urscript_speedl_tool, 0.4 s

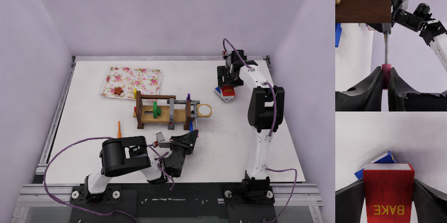R 304 896 715, -4 87 50, 100 0 7, 62. L 113 833 414, 29 0 96, -1 -100 1, 13. Camera 952, 0 85 53, 100 0 0

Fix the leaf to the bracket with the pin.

speedl(in_tool([0.000, 0.000, 0.000, 0.00, 0.00, 0.00]), a=5) # right
rq_move(193) # right
speedl(in_tool([0.004, 0.000, 0.026, 0.00, 0.01, 0.00]), a=5) # left
rq_move(255) # left
